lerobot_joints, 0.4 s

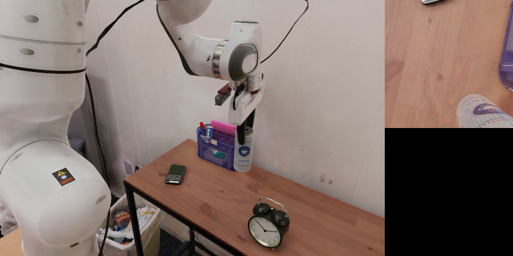R joints -5 12 3 -124 -4 140 -54, 571 -23 197, 0 0 -100, 99 17 0, 54. Camera -120 -385 653, 68 56 -48, 62 -78 -3
{"j1.pos": -4.5, "j2.pos": 11.9, "j3.pos": 3.0, "j4.pos": -123.7, "j5.pos": -4.2, "j6.pos": 139.5, "j7.pos": -53.9, "grip.pos": 62}

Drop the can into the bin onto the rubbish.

{"j1.pos": -4.8, "j2.pos": 11.6, "j3.pos": 3.2, "j4.pos": -124.0, "j5.pos": -4.1, "j6.pos": 139.5, "j7.pos": -54.0, "grip.pos": 57}
